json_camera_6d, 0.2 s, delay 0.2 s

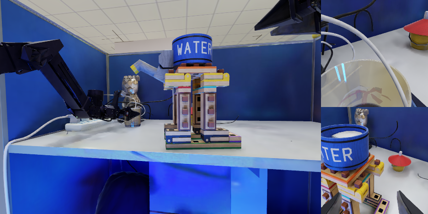R 224 -159 303, -46 8 88, 88 -3 47, 56. L -136 29 718, 77 5 64, 64 3 -77, 85. Camera 124, -1 -100 -4
{"right": {"position": [0.224, -0.159, 0.303], "rotation": [-0.066, -0.996, 0.052, 0.884, -0.034, 0.465], "gripper": 0.056}, "left": {"position": [-0.136, 0.029, 0.718], "rotation": [0.057, -0.998, 0.009, 0.636, 0.029, -0.771], "gripper": 0.085}}

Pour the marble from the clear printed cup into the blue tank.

{"right": {"position": [0.224, -0.159, 0.303], "rotation": [-0.066, -0.997, 0.051, 0.884, -0.035, 0.466], "gripper": 0.057}, "left": {"position": [-0.137, 0.014, 0.718], "rotation": [0.056, -0.998, 0.014, 0.636, 0.025, -0.771], "gripper": 0.064}}
